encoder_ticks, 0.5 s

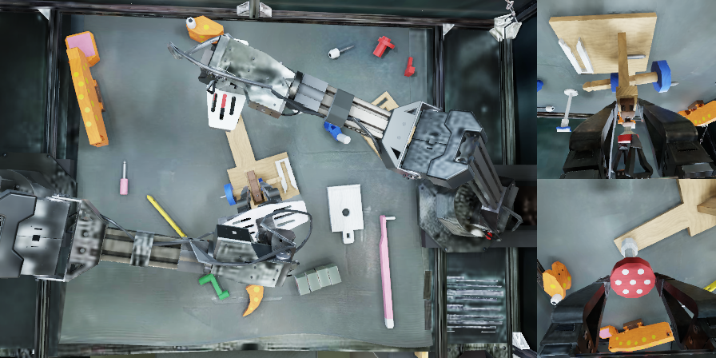R joints -22 42 -46 0 92 168, 199 48 134, 1 1 -100, -99 15 -1, 51. L joints -9 35 -23 27 90 60, 28 -8 114, 49 13 -86, -30 95 -2, 22. Camera 10 10 846, 5 -6 -100, 1 -100 6
1799,2527,1524,2046,3097,3957,51,1946,2442,1789,2350,3075,2725,22

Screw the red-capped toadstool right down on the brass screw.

1798,2529,1528,2047,3092,3957,63,1952,2454,1782,2342,3082,2729,0
